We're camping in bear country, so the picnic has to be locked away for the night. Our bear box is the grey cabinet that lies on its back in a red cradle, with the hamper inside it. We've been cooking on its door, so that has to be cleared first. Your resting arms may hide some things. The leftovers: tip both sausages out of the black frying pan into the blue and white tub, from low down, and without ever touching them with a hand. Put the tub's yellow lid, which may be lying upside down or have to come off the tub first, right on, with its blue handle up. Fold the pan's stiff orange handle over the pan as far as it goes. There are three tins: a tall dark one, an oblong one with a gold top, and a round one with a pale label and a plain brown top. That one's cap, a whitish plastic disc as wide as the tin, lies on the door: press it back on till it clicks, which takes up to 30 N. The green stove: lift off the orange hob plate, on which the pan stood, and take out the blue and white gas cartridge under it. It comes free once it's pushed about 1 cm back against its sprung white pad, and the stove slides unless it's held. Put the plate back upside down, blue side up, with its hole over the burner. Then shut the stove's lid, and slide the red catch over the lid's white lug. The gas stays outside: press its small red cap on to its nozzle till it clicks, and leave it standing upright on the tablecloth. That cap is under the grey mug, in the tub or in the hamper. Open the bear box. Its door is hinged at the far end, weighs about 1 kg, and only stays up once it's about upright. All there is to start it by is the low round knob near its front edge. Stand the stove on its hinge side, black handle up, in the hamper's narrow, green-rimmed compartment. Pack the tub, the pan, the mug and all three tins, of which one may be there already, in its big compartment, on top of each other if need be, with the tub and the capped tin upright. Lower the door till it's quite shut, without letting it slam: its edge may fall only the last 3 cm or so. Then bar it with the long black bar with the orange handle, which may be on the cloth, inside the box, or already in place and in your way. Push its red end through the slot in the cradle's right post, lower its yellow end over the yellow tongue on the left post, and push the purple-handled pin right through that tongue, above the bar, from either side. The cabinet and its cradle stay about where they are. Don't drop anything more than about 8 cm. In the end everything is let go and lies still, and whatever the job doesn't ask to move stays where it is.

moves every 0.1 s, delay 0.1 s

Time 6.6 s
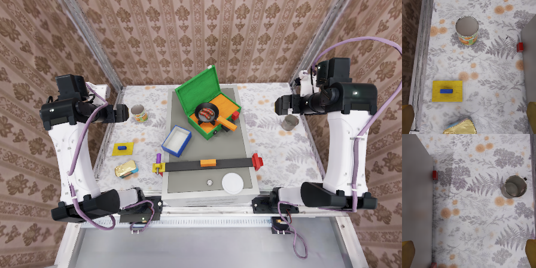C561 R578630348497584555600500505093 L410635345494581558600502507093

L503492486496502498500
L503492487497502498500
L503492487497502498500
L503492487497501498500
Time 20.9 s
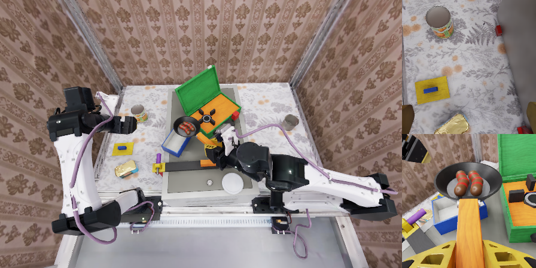C561 R499633312428534561569518570019 L418641339508582557599500486093

R479485491497513511490
R476486491497512511490
R474486490497512511490
R473486490497512511490
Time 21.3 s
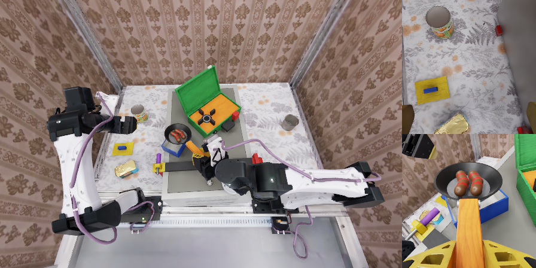C561 R490636305432535565573522565019 L418641339508582557599500486093

R472487489497511511490
R474488490498511511490
R483486495499509510490
R486485497499508509490
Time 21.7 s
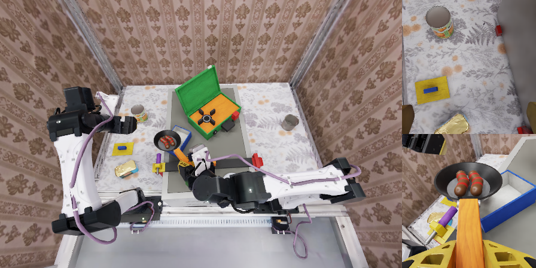C561 R479639299435535567576527559019 L418641339508582557599500486093

R488483498499508508490
R486483496499507507490
R488487496499506505490
R493490499500505504490
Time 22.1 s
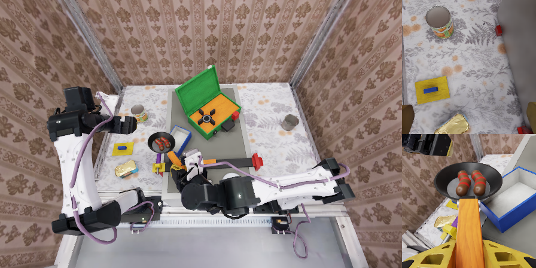C561 R474639297436533569577532556019 L418641339508582557599500486093

R496491501501504503490
R497491501501504502490
R495490499501504502490
R494490498501504502490
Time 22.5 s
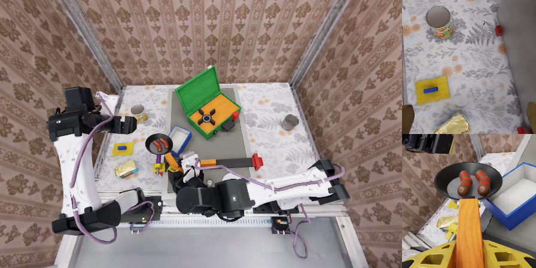C561 R472639296437534570577534554019 L418641339508582557599500486093

R494490499501503502490
R497491501502503501490
R499490502502503501490
R501489503502503501490
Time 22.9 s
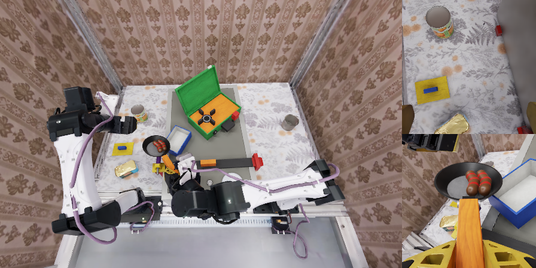C561 R469640294437534570577535553019 L418641339508582557599500486093

R501488503502503501490
R501488503502503501490
R501488503502503501490
R502492502502503500490
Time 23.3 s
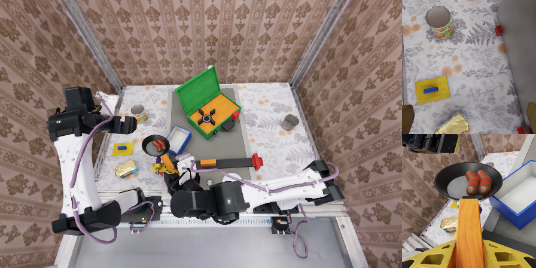C561 R469639294437533570577536553019 L418641339508582557599500486093

R503497502
R502502501
R502503501
R501502500
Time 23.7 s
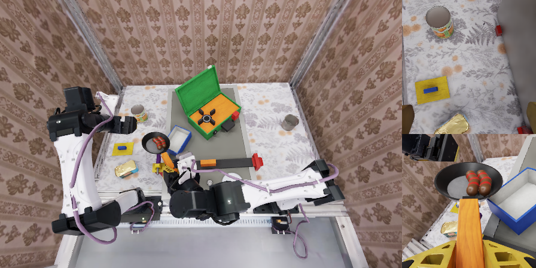C561 R469637295438531572578535552019 L418641339508582557599500486093

hold
hold
hold
hold
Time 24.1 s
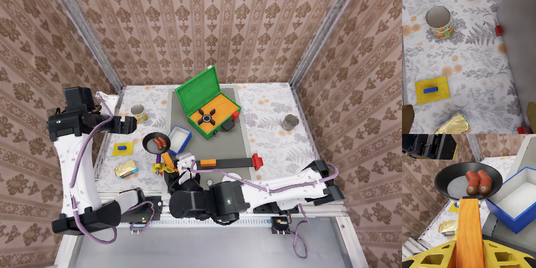C561 R470637295439532572579534552019 L418641339508582557599500486093

R499504500498499503490
R499508500497499505490
R500509500494499510490
R501508501491499514490
R502501501489498519490
R503492501487498523490
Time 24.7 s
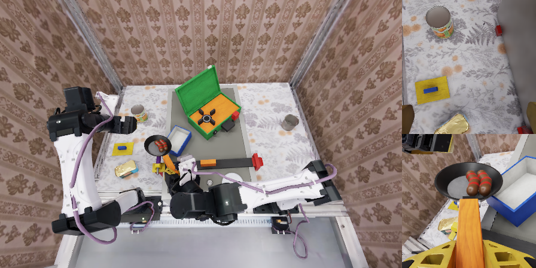C561 R469642295438532572578538550019 L418641339508582557599500486093

R504486502486498525490
R503486503486498525490
R503488503486497524490
R503490503486497524490
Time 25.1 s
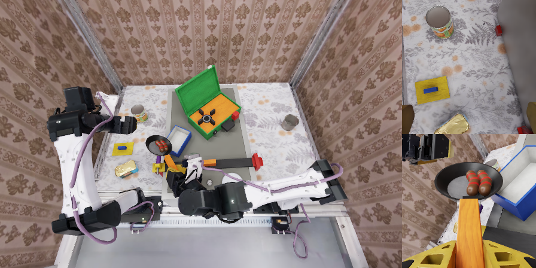C561 R471642295433529569570556544019 L418641339508582557599500486093

R504489503486497524490
R504488503486497525490
R504488502486497525490
R505488502487496525490
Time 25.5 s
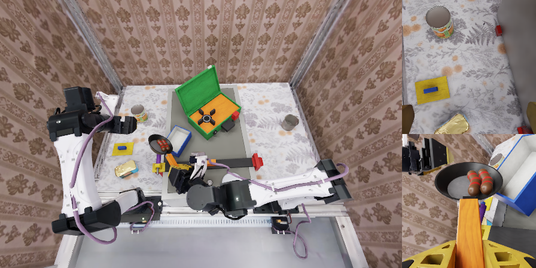C561 R472642296429525566559572536019 L418641339508582557599500486093

R505488502487496524490
R505487502487496524490
R505487502487496524490
R506486502487496525490
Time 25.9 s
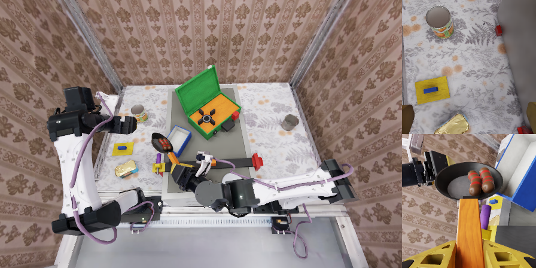C561 R473641297426520564546585527019 L418641339508582557599500486093

R506486503487496525490
R507485503487496525490
R507484502488495525490
R508483502488495526490
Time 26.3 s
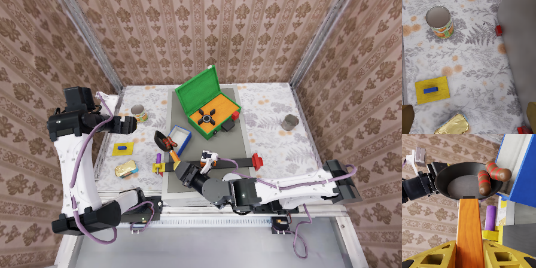C561 R475641299424514563531594516019 L418641339508582557599500487093

R508483502488495526490
R508484502488495526490
R508486501488495525490
R509486501489495525490
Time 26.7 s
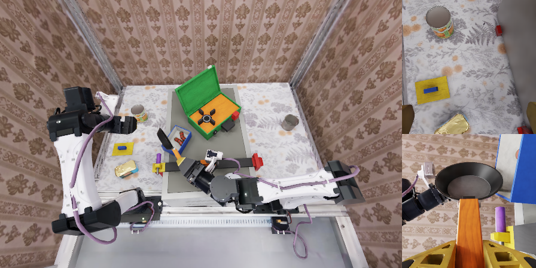C561 R477640300422507563513599505019 L418641339508582557599500487093

R509486501489495525490
R510485502489495526490
R510485502489495525490
R511486501490495525490
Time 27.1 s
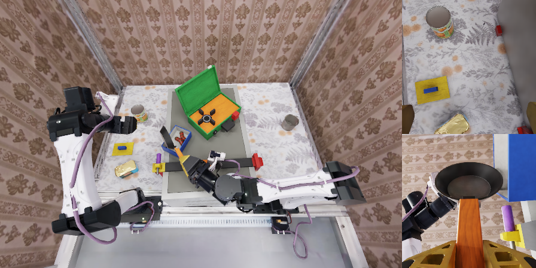C561 R478641302422501563496600493019 L418641339508582557599500487093

R511486500492495522490
R510486500493495519490
R508491499495495513490
R505496498497495508490
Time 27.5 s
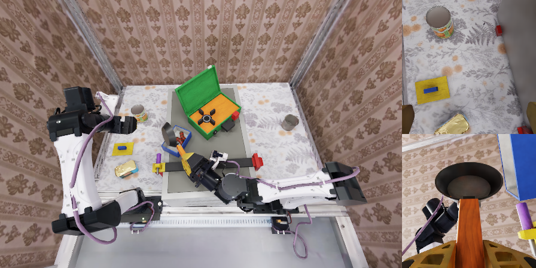C561 R480638303423493564479597485019 L418641339508582557599500487093

R504499497499495506490
R504500497499495505490
R504500497500495504490
R502502498500496502490
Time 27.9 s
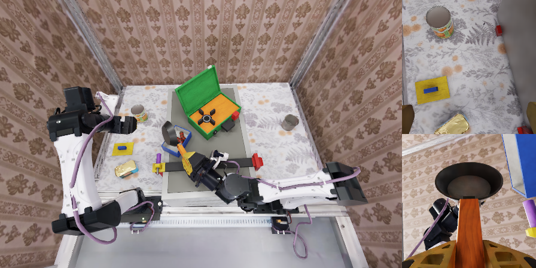C561 R481636303423490563474595484019 L418641339508582557599500487093

R501504499
R500505500
R499505500
R499506500
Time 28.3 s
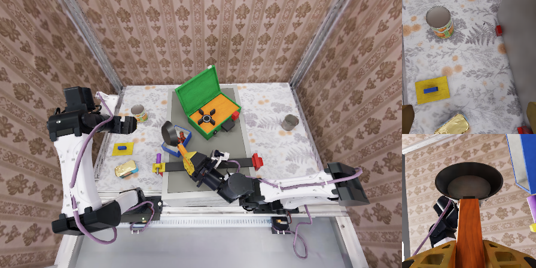C561 R482636302422488561472594483019 L418641339508582557599500487093

R499506500
R499505500
R498505500
R499505500
R499505500
R499505500
R499505500
R499505500
R499505500
R499505500
R499505500
R499504500
R497504499503500492490
R495503498507500485490
R493499497510501480490
R492493496513501479490
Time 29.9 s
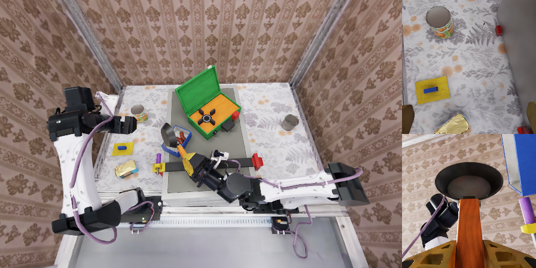C561 R481638302420493560481597486020 L418641339508582557599500487093

R492485494515501480490
R492475494517501482490
R491471493518500482490
R491470493519500483490
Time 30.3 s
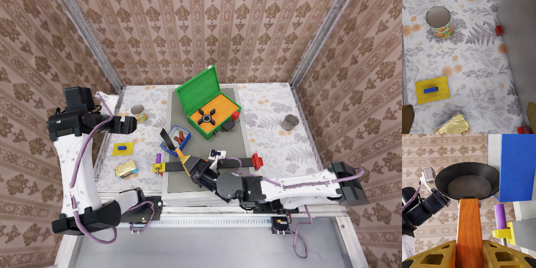C561 R478642301420507559506600496020 L418641339508582557599500487093

R492471493519500483490
R492471493519500483490
R493471493519500482490
R493471493520500482490
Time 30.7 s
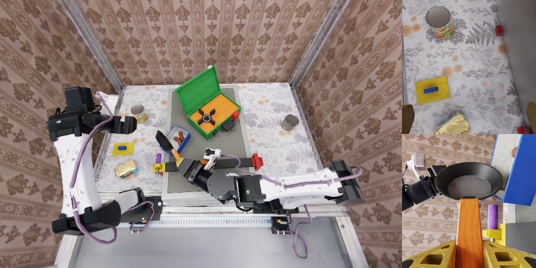C561 R476641300421516560528595511020 L418641339508582557599500487093

R494472494520500482490
R494472494520500483490
R494471495520501483490
R494471495519501483490
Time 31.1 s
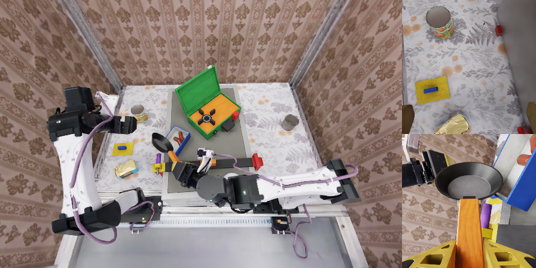C561 R474640298425525561549583526020 L418641339508582557599500487093

R496469497519501482490
R499468498519501481490
R508465503518501480490
R516462508516502480490
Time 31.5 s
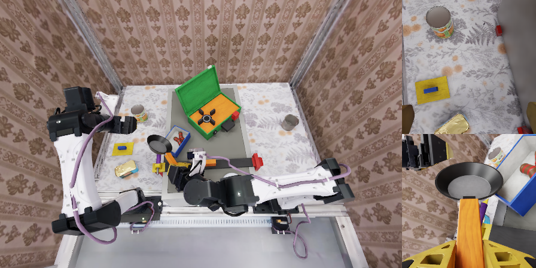C561 R472639296430534563566565538020 L418641339508582557599500487093

R528460515513503484490
R536460520510504488490
R542461523508504491490
R535459520507503497490
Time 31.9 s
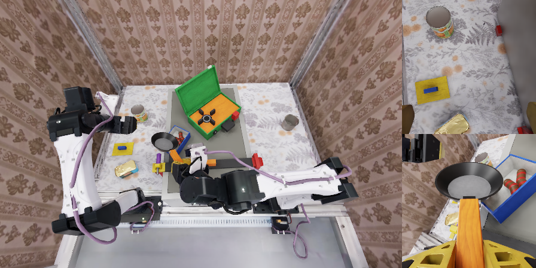C561 R477637299438543566578546543020 L418641339508582557599500487093

R536454519507502501490
R538454519506500502490
R541456522506499501490
R531458516506499503490
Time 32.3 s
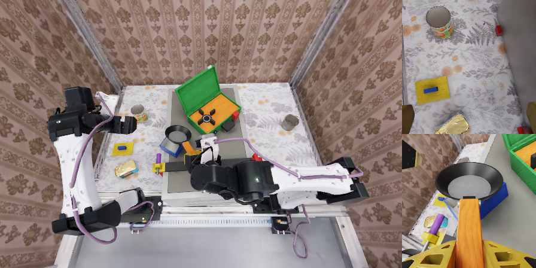C561 R488634306445547569583537541020 L418641339508582557599500487093

R531461515506497503490
R532465516506496501490
R539466521507496500490
R530468514507496502490
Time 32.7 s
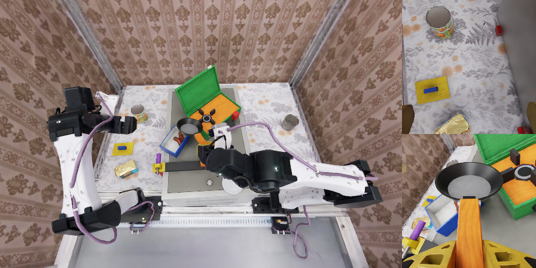C561 R499631312448550569585532541020 L418641339508582557599500487093

R529471512507495501490
R529475514507494499490
R535476520508494498490
R527474512508494500490
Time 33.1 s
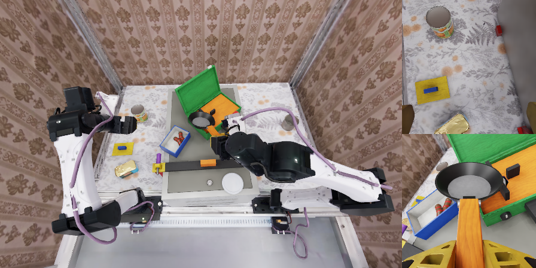C561 R509629319450552569587527542020 L418641339508582557599500487093

R526471510509493501490
R526471512509492500490
R533472519510493499490
R524471511510493501490
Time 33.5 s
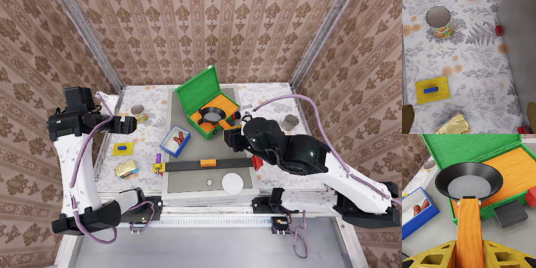C561 R520629325453555569588522542020 L418641339508582557599500487093

R521469508511490501490
R522470510512489500490
R531468517513491499490
R520466509514491500490
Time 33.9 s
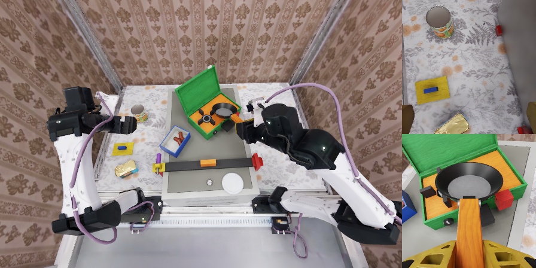C561 R531629332456558569589518542020 L418641339508582557599500487093

R516465506515489500490
R518463508517488499490
R530461515518492499490
R518460509519491499490
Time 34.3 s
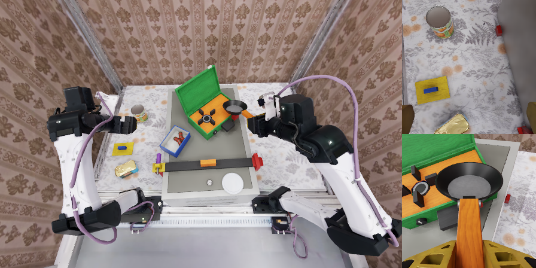C561 R542631337458561568590515542020 L418641339508582557599500487093

R514462506520489498490
R517465507521489497490
R530469513522493495490
R518470508520492495490
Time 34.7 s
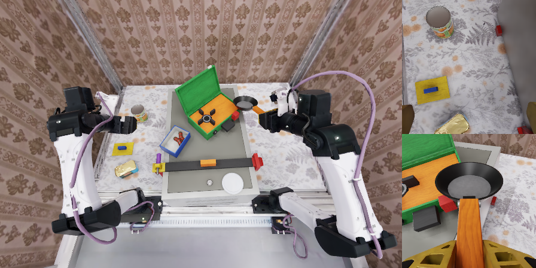C561 R552631341460559570590512542020 L418641339508582557599500487093

R513477506520490495490
R515483506521490494490
R525490508521494493490
R515479509522493493490
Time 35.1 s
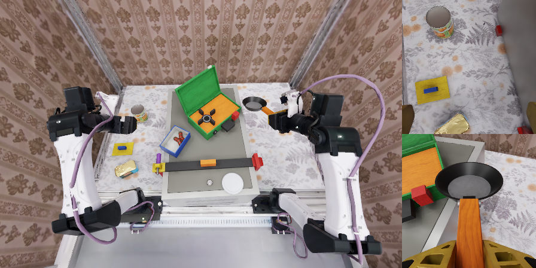C561 R562636343461560570591510541020 L418641339508582557599500487093

R510479507524492493490
R511484505525492493490
R518495503523494493490
R512485505523494492490
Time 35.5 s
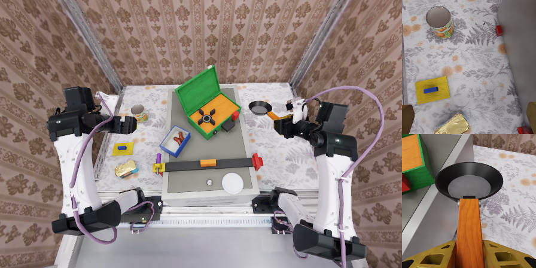C561 R569644342462558572591510540020 L418641339508582557599500487093

R508485505523492492490
R507489503523492492490
R511499499522494492490
R507491501521493491490
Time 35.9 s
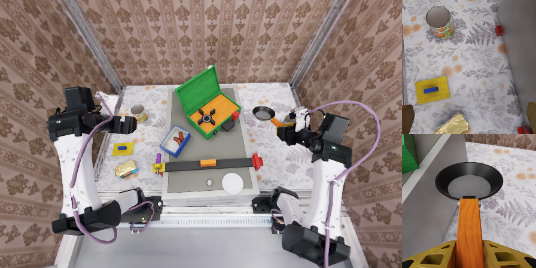C561 R574653340463556574592510539020 L418641339508582557599500487093

R506491502521493490490
R507493501522492490490
R510503498521494490490
R506494501520493490490
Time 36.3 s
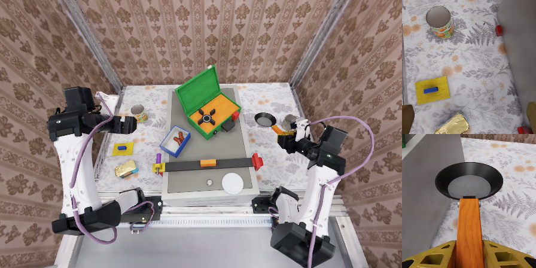C561 R577663337463553576592511537020 L418641339508582557599500487093

R506494501520492489490
R508497500521492488490
R512507497520494488490
R507498500519493487490
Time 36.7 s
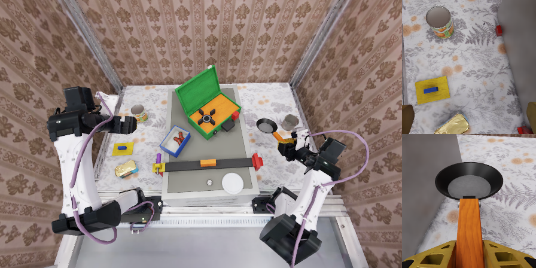C561 R581672334463549579593511536020 L418641339508582557599500487093

R508497501519493486490
R510500500520493485490
R514510497519494486490
R510502500517493486490
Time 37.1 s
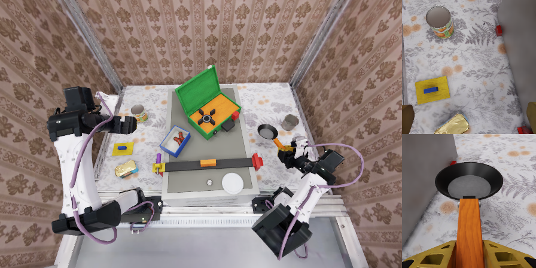C561 R583681330465546582593509535020 L418641339508582557599500487093

R511502501517492485490
R513506500516493484490
R516516497516495485490
R513507500515494485490
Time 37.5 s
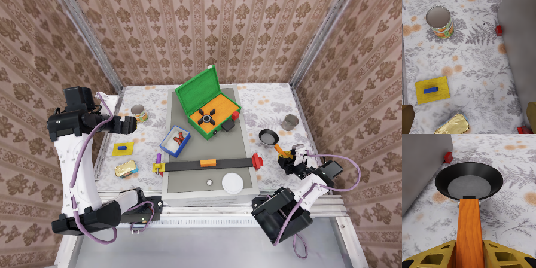C561 R586690327466543583594507535020 L418641339508582557599500487093

R514508501515495486490
R517509500514496487490
R518514498513498489490
R517511500512498489490
